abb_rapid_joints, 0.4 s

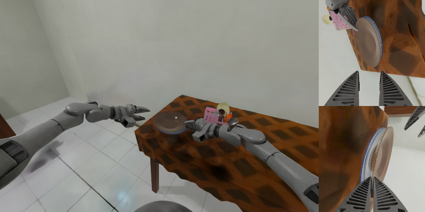R joints -53 -37 -20 -79 -66 29 12, 563 -149 58, 75 52 -41, 20 41 89, 3. L joints 31 48 42 -76 53 -36 -14, 575 115 131, 63 -63 -46, -11 52 -85, 59. Base. Camera -117 25 603, 86 0 -51, 0 -100 0
T_ROB_R: MoveAbsJ [-53.2,-37.0,-20.5,-78.8,-66.3,29.2,12.4], vmax, fine, tool0;
T_ROB_R: g_MoveTo 3.0;
T_ROB_L: MoveAbsJ [31.2,47.9,41.8,-76.0,52.6,-36.0,-14.0], vmax, fine, tool0;
T_ROB_L: g_MoveTo 58.5;
Set_base [0.0,0.0,0.0];

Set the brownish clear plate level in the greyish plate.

T_ROB_R: MoveAbsJ [-52.9,-37.9,-20.4,-81.6,-66.1,29.3,17.2], vmax, fine, tool0;
T_ROB_R: g_MoveTo 17.9;
T_ROB_L: g_MoveTo 60.2;
